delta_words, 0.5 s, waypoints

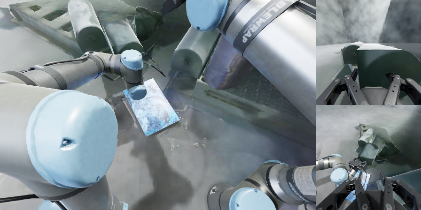R 43 255 510, -50 75 43, 66 0 75, 58. L -190 539 617, -37 12 92, 93 1 37, 87. Camera 745, 2 87 49, 100 -2 0

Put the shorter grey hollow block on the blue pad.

R right 0 tipaway 0 close 1 L left 10 up 6 near 3 tipaway 1 cw 3 close 1
